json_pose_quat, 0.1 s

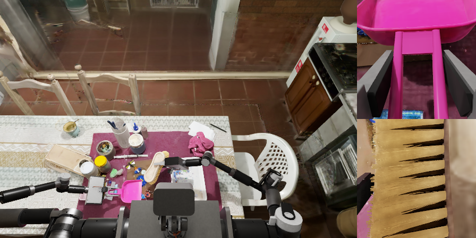R 395 105 143, 8 91 -40, -14 41 90, 68. L 257 355 69, 8 -86 -51, -100 -7 -4, 32. Camera -85 -9 1349, 56 0 -83, 0 -100 0
{"right": {"position": [0.395, 0.105, 0.143], "rotation": [0.074, -0.038, 0.837, 0.541], "gripper": 0.068}, "left": {"position": [0.257, 0.355, 0.069], "rotation": [0.326, 0.626, -0.601, 0.375], "gripper": 0.032}}

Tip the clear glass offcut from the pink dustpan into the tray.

{"right": {"position": [0.392, 0.117, 0.143], "rotation": [0.074, -0.064, 0.840, 0.534], "gripper": 0.056}, "left": {"position": [0.249, 0.367, 0.068], "rotation": [0.318, 0.638, -0.594, 0.372], "gripper": 0.022}}
